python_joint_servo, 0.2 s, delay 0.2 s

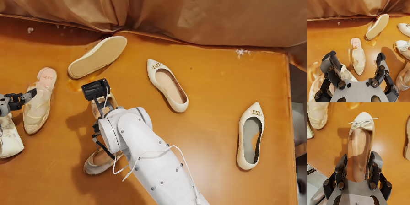R joints -29 -103 18 -64 -39 14 66, 383 246 126, 17 47 -86, 84 -53 -13, 66. L joints 120 -78 -130 -127 56 -3 -43, 314 520 180, 79 29 -53, 34 -94 0, 108. Camera 225 -7 911, 32 20 -92, 52 -85 0
right.servo_j([-0.498, -1.805, 0.313, -1.123, -0.675, 0.242, 1.160])
right.gripper.move(0.066)
left.servo_j([2.099, -1.359, -2.271, -2.224, 0.972, -0.046, -0.745])
left.gripper.move(0.108)

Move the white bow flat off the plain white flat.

right.servo_j([-0.588, -1.588, 0.319, -1.443, -0.718, 0.408, 1.166])
right.gripper.move(0.026)
left.gripper.move(0.107)
